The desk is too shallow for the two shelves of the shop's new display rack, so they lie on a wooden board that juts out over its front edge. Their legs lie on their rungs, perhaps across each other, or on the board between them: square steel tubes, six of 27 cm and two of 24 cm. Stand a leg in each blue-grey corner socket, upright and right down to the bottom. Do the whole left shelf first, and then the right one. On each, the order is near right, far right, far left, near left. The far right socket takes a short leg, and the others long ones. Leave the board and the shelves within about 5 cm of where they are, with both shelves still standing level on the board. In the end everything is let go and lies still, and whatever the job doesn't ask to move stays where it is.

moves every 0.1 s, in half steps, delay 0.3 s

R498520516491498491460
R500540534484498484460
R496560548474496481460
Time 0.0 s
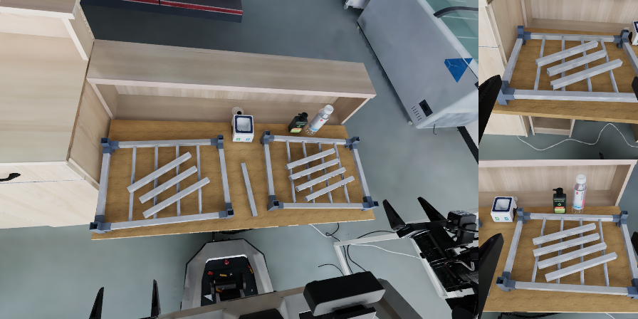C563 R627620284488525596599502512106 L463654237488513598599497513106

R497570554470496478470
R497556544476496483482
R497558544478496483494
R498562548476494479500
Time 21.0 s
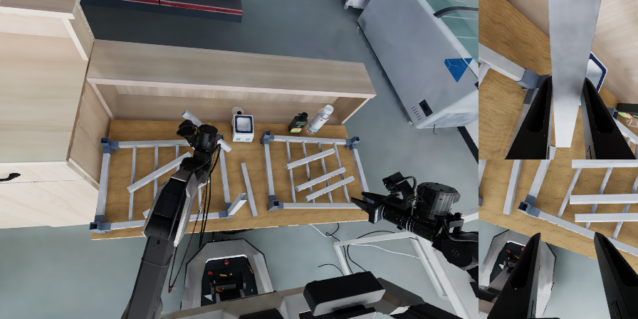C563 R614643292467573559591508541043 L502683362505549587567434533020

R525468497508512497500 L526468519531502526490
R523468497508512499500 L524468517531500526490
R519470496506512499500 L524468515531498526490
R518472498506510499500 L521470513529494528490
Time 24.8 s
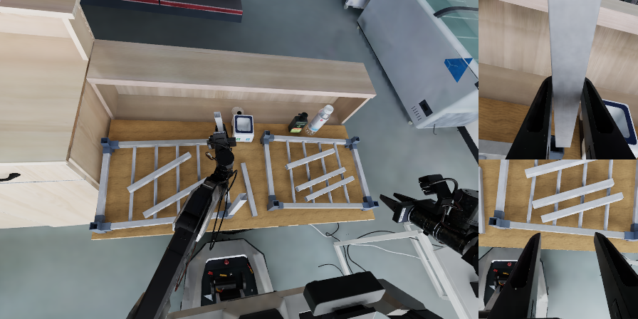C563 R628631290489571569599500515043 L512680367487495599597479511020

L488526499489500507490
L499526508485500510490
L512524520478500515490
L517524526476500517490
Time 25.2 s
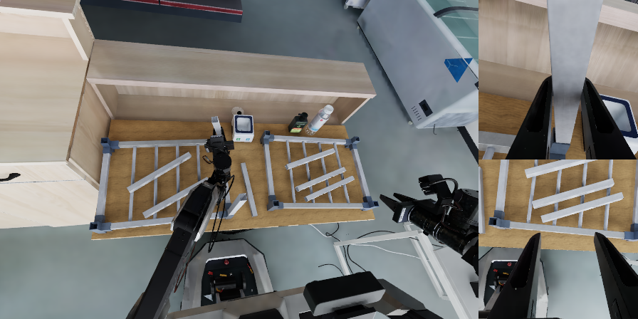C563 R628631290489571569599500515043 L510680364488496599597478511020

L510522517482500514490
L508526515487500510490
L508528517487500510490
L508528517487500510490
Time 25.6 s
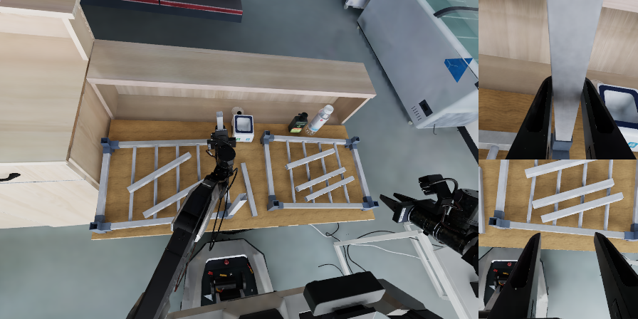C563 R628631290489571569599500515043 L513682368488506599598488513020

L506524513489500509490
L505520511491500507490
L505518511493500505490
L505518511494500503490
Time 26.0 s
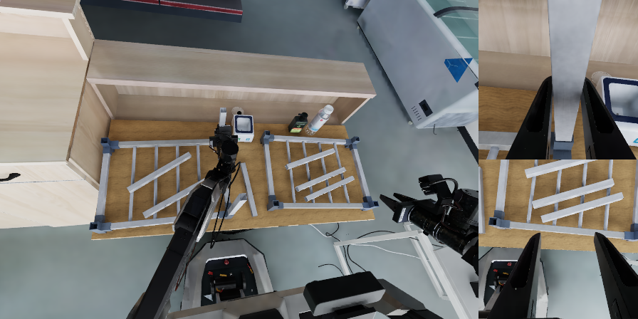C563 R628631290489571569599500515043 L514685371487512598599494513020

L503522508494500503490
L501518504496500503490
L500518502
L500518500
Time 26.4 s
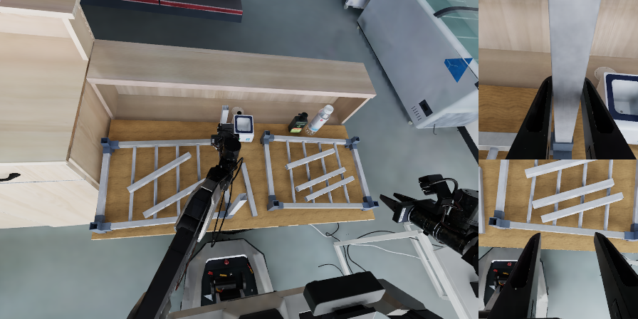C563 R628631290489571569599500515043 L515686373486515598599498515020

L500518498
L500518498
L500518498
L500514500
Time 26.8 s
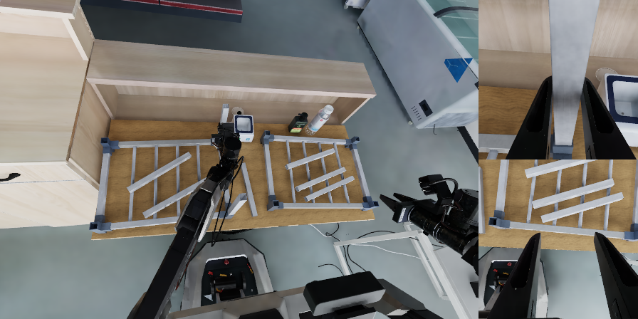C563 R628631290489571569599500515043 L515686374485515598599498515020

L500514500
L500514498496502501526
L500514498496502501526
L498512498496500501521
L498494502
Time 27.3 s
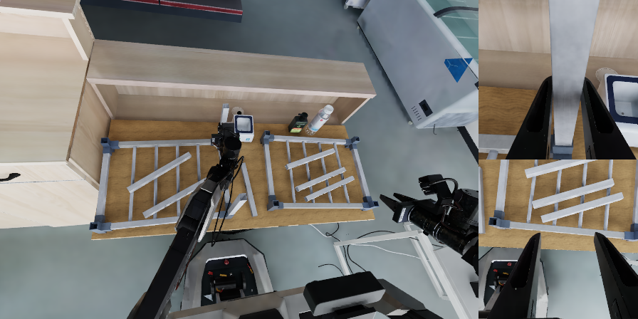C563 R628631290489571569599500515043 L515686374486515598599498515022

L498486502
L498488502
L500490502
L501496488
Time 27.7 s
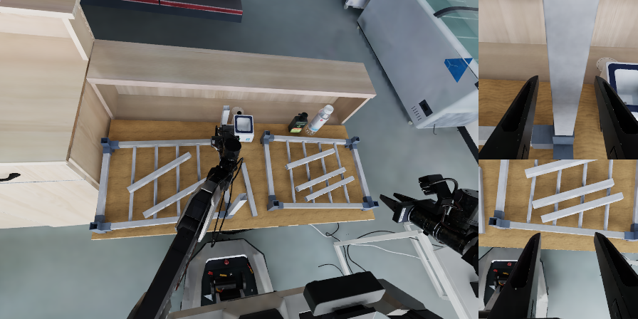C563 R628631290489571569599500515043 L516690373487518597599500514044

L503496474
L506496452
L510494437498502498500
L492502435492506487500
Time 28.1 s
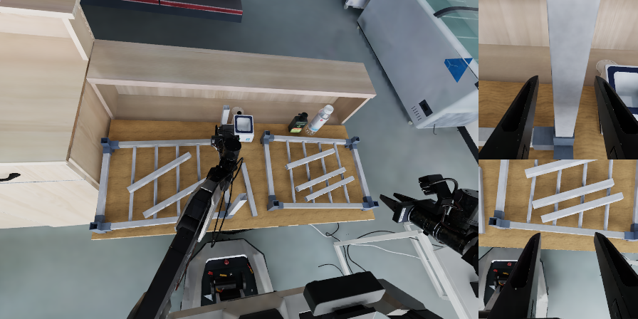C563 R628631290489571569599500515043 L515689372487518598599500514044

L469508440485508476500
L446510451479500471500
L424512460479488471500
L424514466479482473500
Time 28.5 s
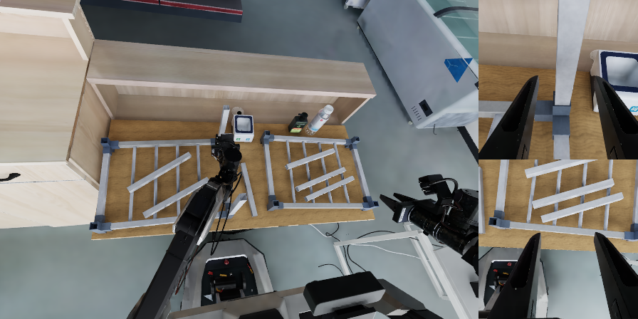C563 R628631290489571569599500515043 L516689361491521597599493511044

L430520465479480475500
L433520468479478475500
L433518470481476475500
L431516471481474477500
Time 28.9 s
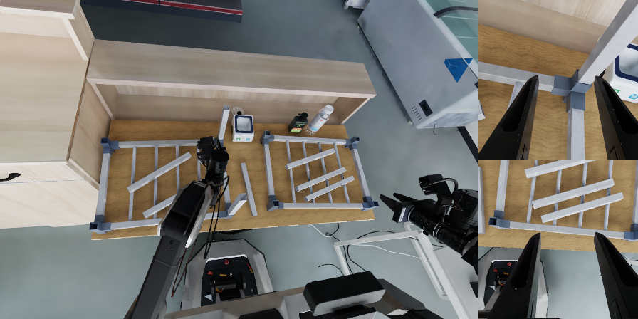C563 R628631290489571569599500515043 L504691354490535593594473521044

L431516471482472480500
L433516470482472480500
L435518470482472480500
L433516468484470480500
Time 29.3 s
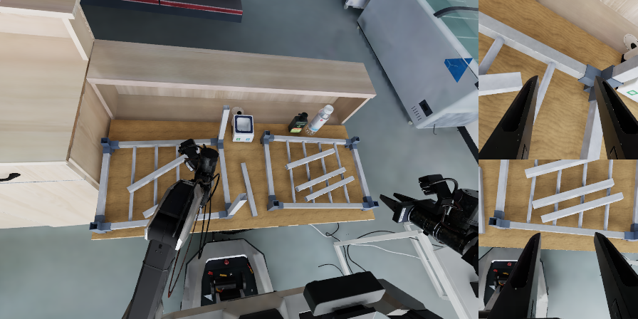C563 R628631290489571569599500515043 L492695348482549585583461540044

L433516468484468482500
L436516466484468482500
L437516468484468482500
L439512470486468482500
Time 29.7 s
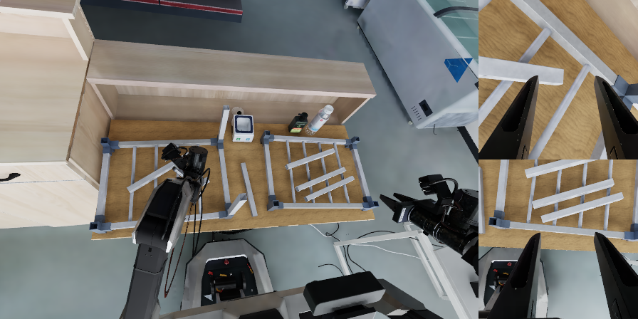C563 R628631290489571569599500515043 L480698342474561575565454560044

L441510471486468482500
L445510469486468480500
L445510469486468480500
L447508471488468482500
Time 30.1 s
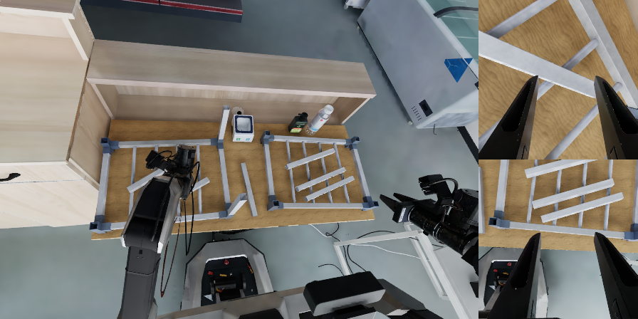C563 R628631290489571569599500515043 L468702335468573561543454578044

L449508472488468482500
L455508472486468480500
L457508474487468478500
L458506479489470478500
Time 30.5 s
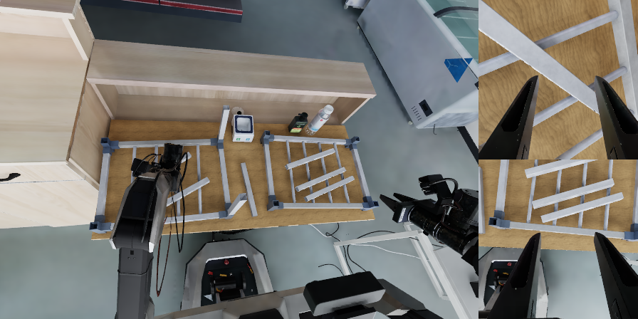C563 R628631290489571569599500515043 L459705328467582546518458589044

L461510477487470478500
L465510477487470478500
L468508480487470478500
L472506482487470476500
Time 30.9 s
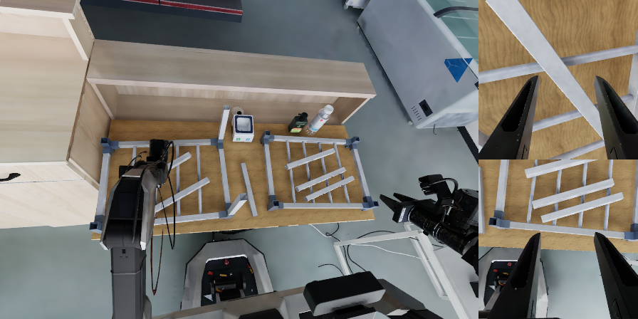C563 R628631290489571569599500515043 L452706323472590532492464593044

L473506487489472476500
L481504492492482485500
L485504492494484487500
L489504493492480483500
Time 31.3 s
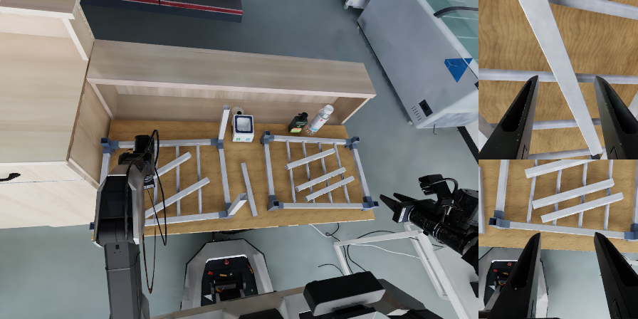C563 R628631290489571569599500515043 L447707319482597519468476592044

L487504492492482483500
L483504492492480481500
L487504490491476479500
L487504492493476479500
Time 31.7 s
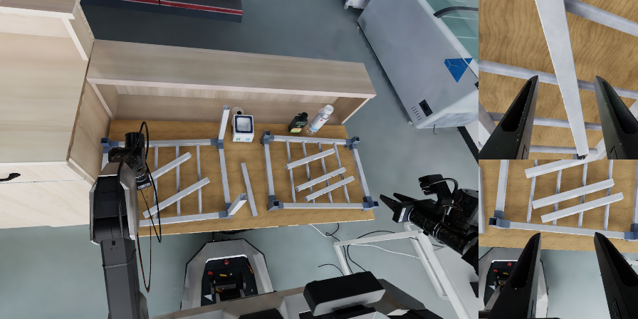C563 R628631290489571569599500515043 L445708318491599512454485588044

L486504496494480483500
L490502497495490491500
L494502499
hold
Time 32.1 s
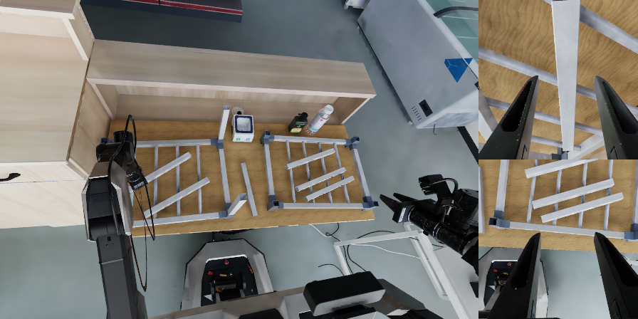C563 R628631290489571569599500515043 L443708316504600507440497580044

hold
hold
hold
L500524500
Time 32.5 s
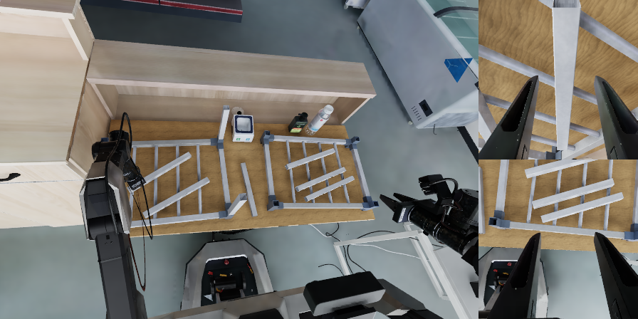C563 R628631290489571569599500515043 L442708316506600505438499579044

L502546500
L504552499
L504548497
L504532500
L504522502
L502512502502498500460
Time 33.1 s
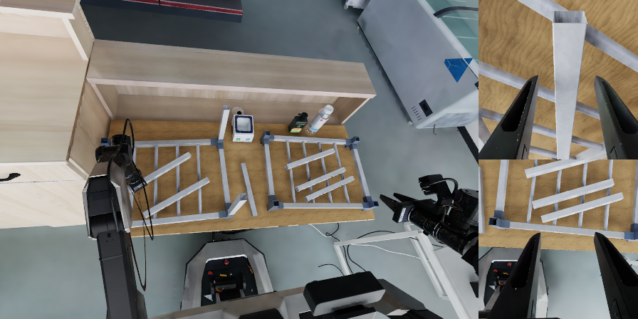C563 R628631290489571569599500515043 L442715316506600505438500578044

L500504502502498500460
L502502500500500500470
L502500500500500500482
L502500500500500500482
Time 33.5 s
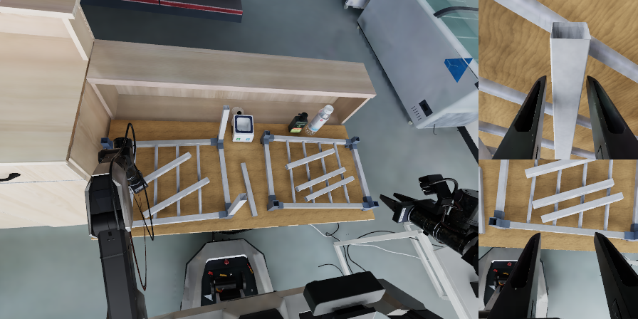C563 R628631290489571569599500515043 L442719316506600505437500578025

L500500500500500500482
L500466502
L500432500
L488410519511512505490
L475404539523522513490
L468422544524526517490
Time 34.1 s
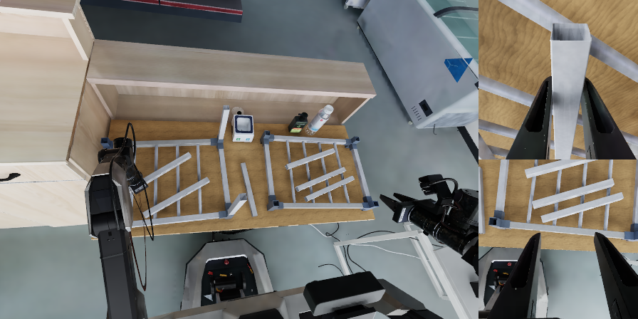C563 R628631290489571569599500515043 L442717315507600503437502578020

L467438542522526519490
L465450542522526521490
L465452542522526521490
L464452544524526521490
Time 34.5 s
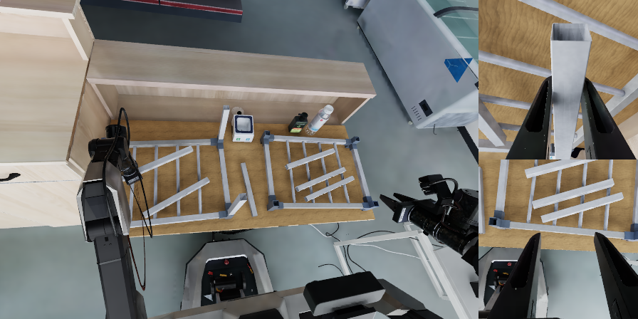C563 R628631290489571569599500515043 L439702321501599515450488586020

L464452544524526521490
L465454542521526523490
L467456540519524523490
L467458542519524523490
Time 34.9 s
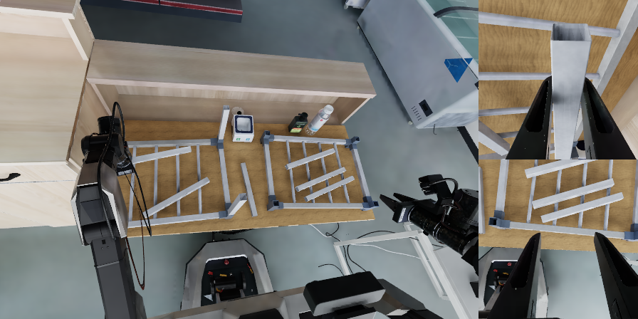C563 R628631290489571569599500515043 L433694329492595529471470591020

L466454544521524523490
L467452542521524525490
L469452540519524527490
L471452539519524527490
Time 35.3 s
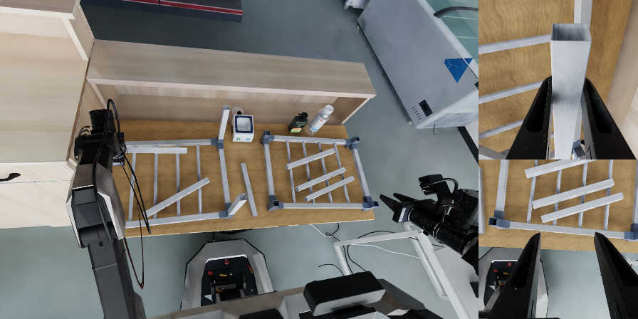C563 R628631290489571569599500515043 L428687337486589542494457590020

L471454539519524527490
L471454537519522527490
L473456535517522526490
L475456535517522528490
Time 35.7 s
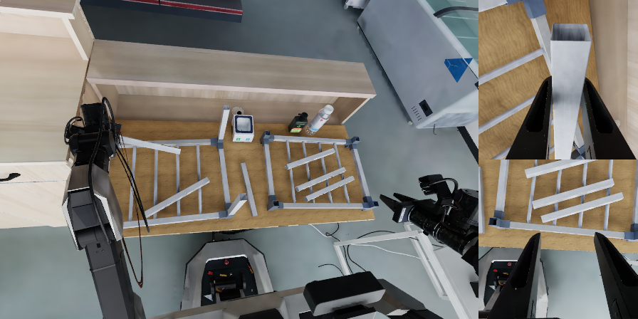C563 R628631290489571569599500515043 L423679345480580556520447583020

L478458534517522528490
L478458534515522528490
L478462530515522528490
L478462530515522528490
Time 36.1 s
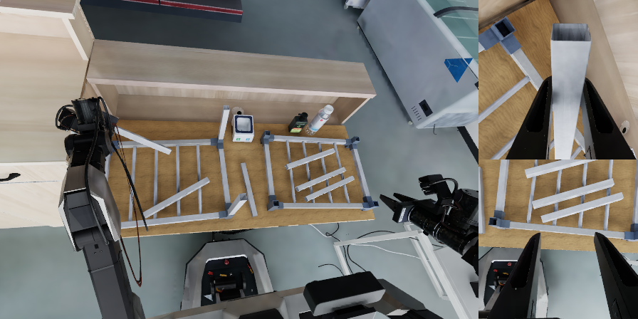C563 R628631290489571569599500515043 L418671352476570568543445572020

L481464526512522530490
L481468522512520532490
L483468522512520532490
L486472518510520530490
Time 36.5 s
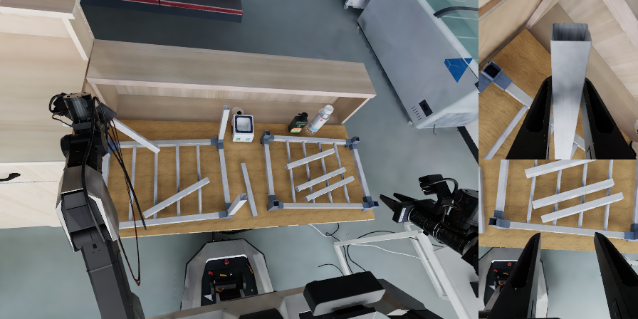C563 R628631290489571569599500515043 L415664358475559577565451558020

L486474518508520531490
L486476516508518533490
L486478514508518533490
L488480513508520531490
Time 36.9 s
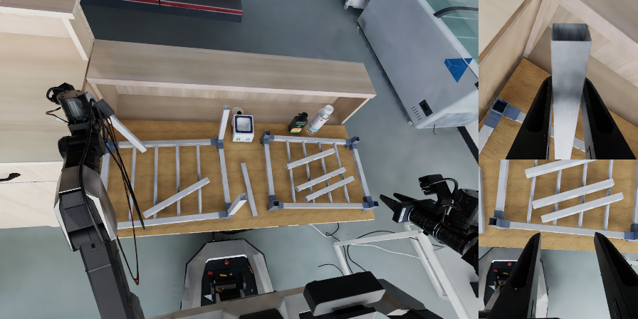C563 R628631290489571569599500515043 L413660362476548584582464544020

L489484511506518533490
L487488508506516533490
L491488509506518533490
L491490507504516533490
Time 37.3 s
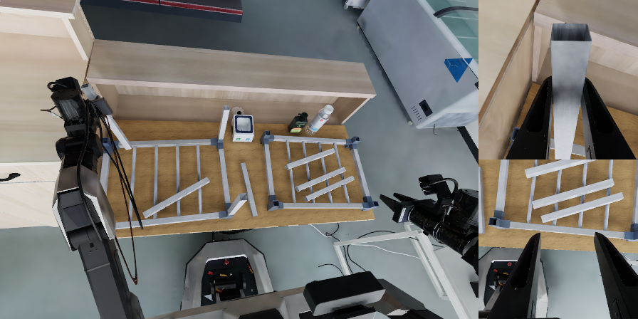C563 R628631290489571569599500515043 L412655365479539590594483530020

L491490505504514533490
L493490505504512529490
L494492503503510525490
L494496501502504512490
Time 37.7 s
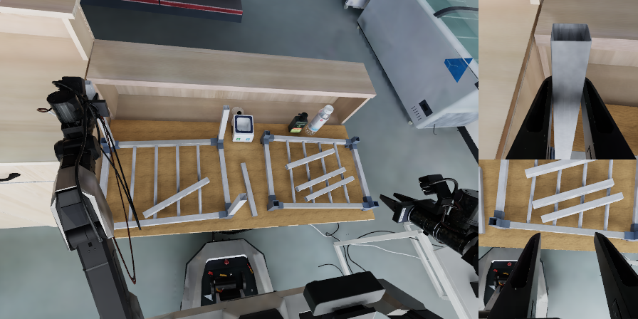C563 R628631290489571569599500515043 L411654367482532593598506517020

L494496499
L496496500
L496494500
L496494500
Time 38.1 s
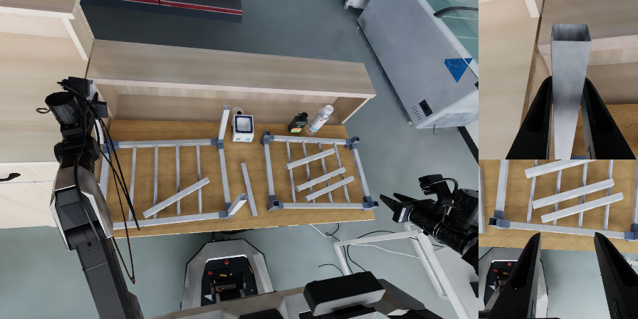C563 R628631290489571569599500515043 L410653367483529594598518512020

L496496500
L498498500
hold
hold
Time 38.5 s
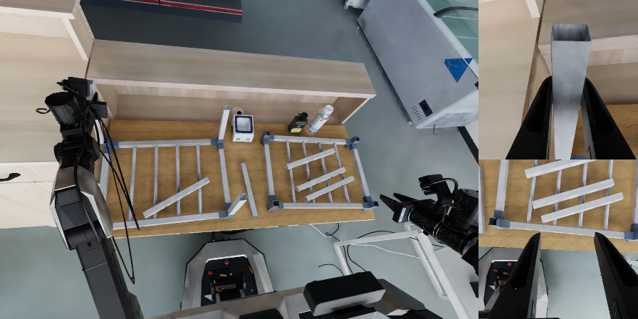C563 R628631290489571569599500515043 L410653367483528594598518512020

hold
L498504502
L498508502502502500490
L498524502
L498538500
L502540500
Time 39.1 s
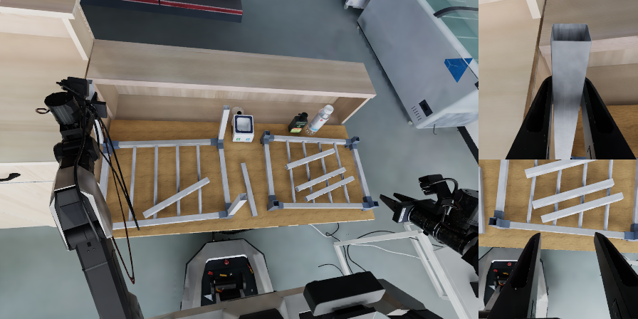C563 R628631290489571569599500515043 L410653367483527595598518512020

L504538502
L503526504
L503526504
L507524509
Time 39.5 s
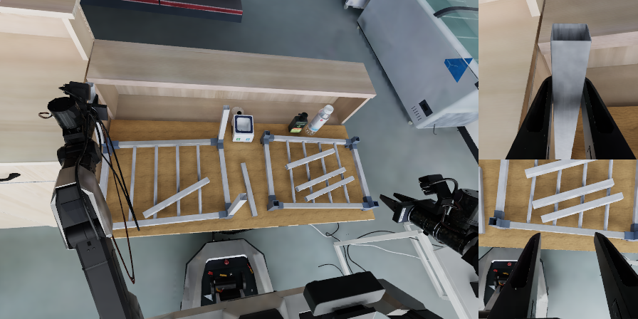C563 R628631290489571569599500515043 L409656368483525595597519512020

L510522513
L518526516
L526526517
L534526516
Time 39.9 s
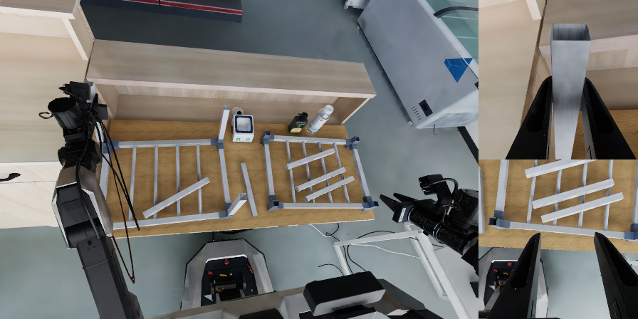C563 R628631290489571569599500515043 L409656369483524596597519512020

L538526515
L520524498501502494490
L502520484507502489490
L486518468512502483490
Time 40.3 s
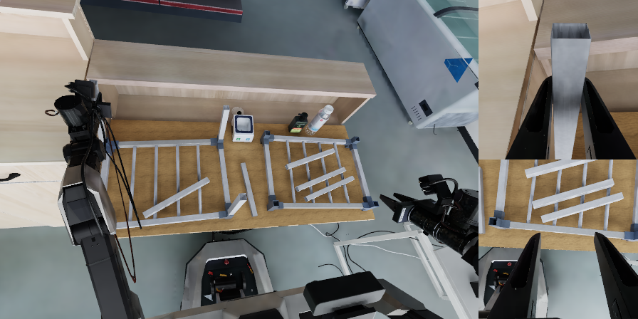C563 R628631290489571569599500515043 L411657371482524595597520513020

L479518461514502482490
L487518472508504487490
L489522476503502490490
L489522478505502491490
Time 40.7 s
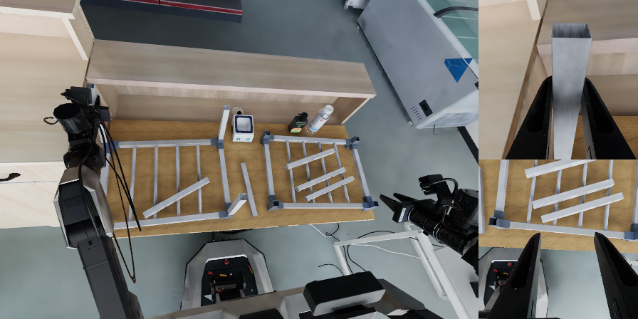C563 R628631290489571569599500515043 L409658367483517597598513515020

L489524476505502489490
L490524481503502490490
L494520487
L497518490501502494490
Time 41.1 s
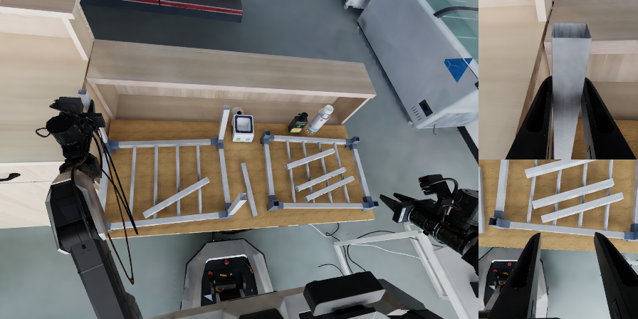C563 R628631290489571569599500515043 L406658362485511598599506515020

L497520490
L497522490501502494490
L495522489
L495522489499500494490
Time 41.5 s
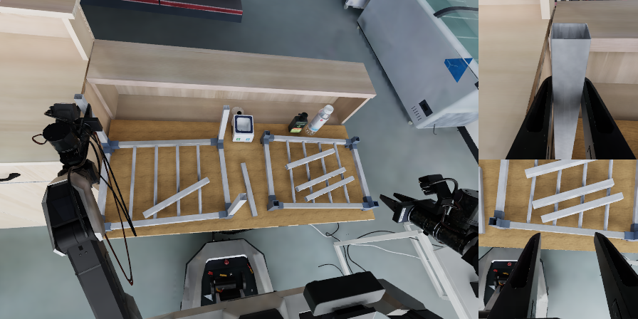C563 R628631290489571569599500515043 L404660360485508599599503514020

L497520494
L499520496
L500518498
L500520498
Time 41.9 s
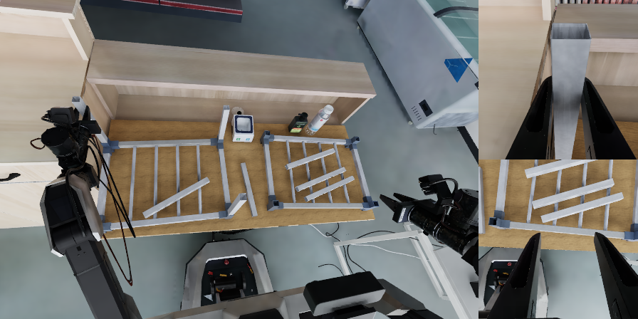C563 R628631290489571569599500515043 L404660358486505599599501514020

L500520498
L500518498
L500516500
L502510500
L502510500
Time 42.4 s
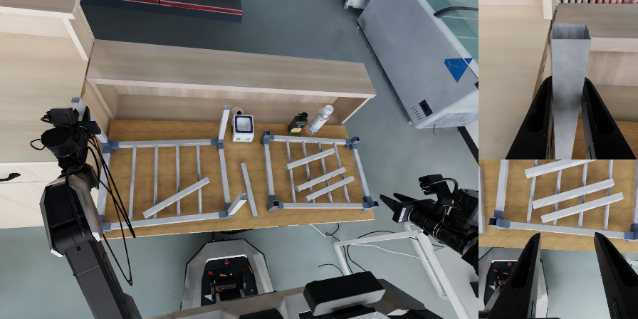C563 R628631290489571569599500515043 L403661358486506599599501514020

L502508500
L502508500
L502508500
L502508500
L500508500
L500508500
L500506500
L500506500
L500506500
L500506500
L500506500
L500506500
L500506500
L500504500
L500504500
L500504500
L500504500500500500526
L500504500500500500525
L498500500502500502521
L498474500506500503500
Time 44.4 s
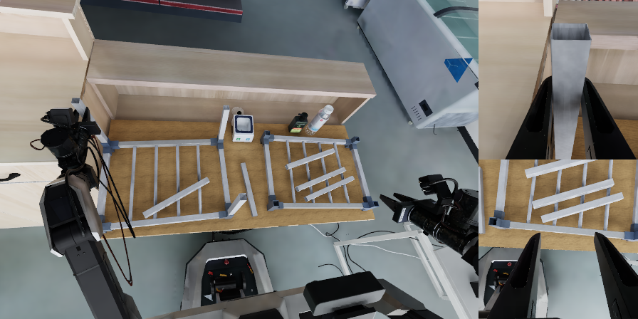C563 R628631290489571569599500515043 L403662358486507599599500514022

L500474500506500503500
L500476502506500503500
L500476502505500505500
L503476476506500503500
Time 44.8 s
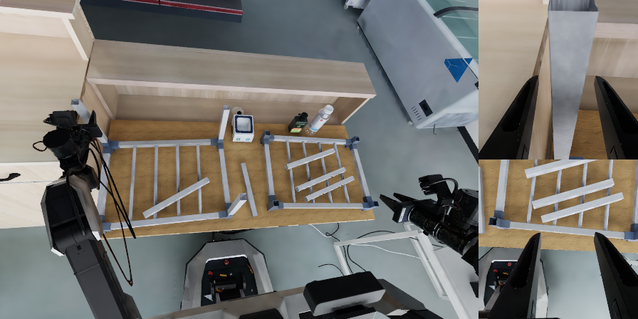C563 R628631290489571569599500515043 L403665358486510599599499514044

L506480448506500503500
L518486434498502502500
L527488431492502499500
L536484438490502499500
L549492448487504490500
L560500457482504482500
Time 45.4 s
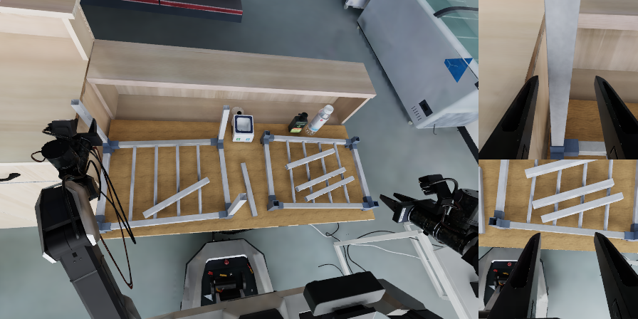C563 R628631290489571569599500515043 L406665349487512599599498513044

L548500472486504484500
L551506480486504480500
L551512480485502472500
L557522481482500468500
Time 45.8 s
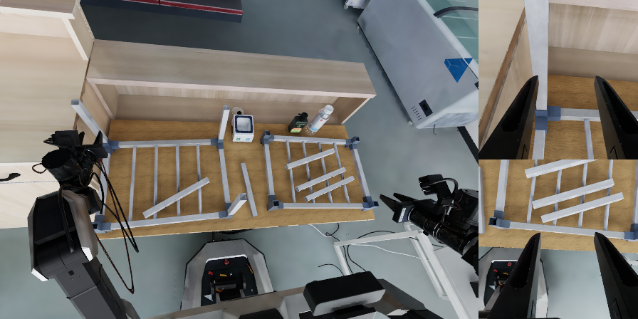C563 R628631290489571569599500515043 L414665339490522597599492512044

L557518483484500468500
L552518484484498468500
L548522484482496469500
L548524486482496469500
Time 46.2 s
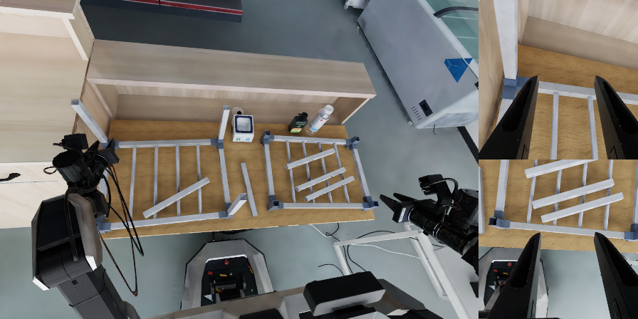C563 R628631290489571569599500515043 L424670335497535594595472514044

L550524486482494469500
L548524486482494469500
L548524486481494471500
L546524486481492471500
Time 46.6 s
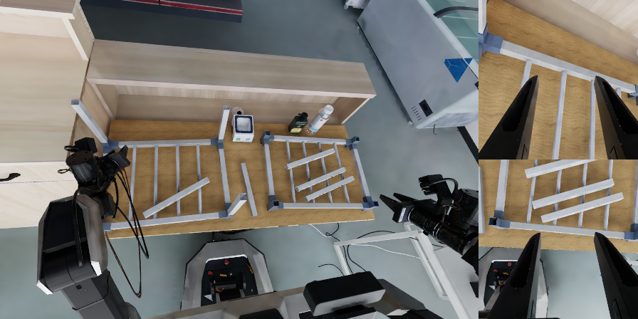C563 R628631290489571569599500515043 L433676332504547588585453522044

L548524484479492471500
L546524484479490473500
L546524486479490473500
L546522488479490475500
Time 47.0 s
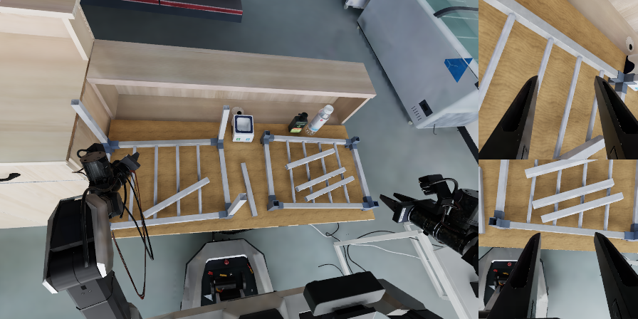C563 R628631290489571569599500515043 L442683328511558581571439535044

L546524486477488475500
L544522487479486475500
L544524487477486477500
L542524485476486479500
